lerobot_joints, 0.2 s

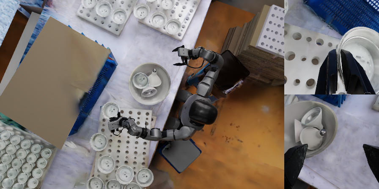R joints 22 -78 -73 -23 76 82 34, 225 -275 275, 74 32 -60, 39 -92 -2, 82. L joints -72 38 -10 45 -79 49 43, 477 227 198, 78 11 -61, 38 -86 33, 7. Camera 297 104 1504, 3 -8 -100, -94 -34 0
{"right_j1.pos": 22.3, "right_j2.pos": -78.1, "right_j3.pos": -73.4, "right_j4.pos": -23.0, "right_j5.pos": 76.1, "right_j6.pos": 82.2, "right_j7.pos": 33.6, "right_grip.pos": 100, "left_j1.pos": -71.8, "left_j2.pos": 38.3, "left_j3.pos": -10.2, "left_j4.pos": 44.9, "left_j5.pos": -79.0, "left_j6.pos": 49.3, "left_j7.pos": 43.3, "left_grip.pos": 8}

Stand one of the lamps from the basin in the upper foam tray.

{"right_j1.pos": 22.3, "right_j2.pos": -78.1, "right_j3.pos": -73.4, "right_j4.pos": -23.0, "right_j5.pos": 76.1, "right_j6.pos": 82.2, "right_j7.pos": 33.6, "right_grip.pos": 100, "left_j1.pos": -71.6, "left_j2.pos": 38.4, "left_j3.pos": -10.2, "left_j4.pos": 44.7, "left_j5.pos": -79.0, "left_j6.pos": 49.2, "left_j7.pos": 43.3, "left_grip.pos": 0}
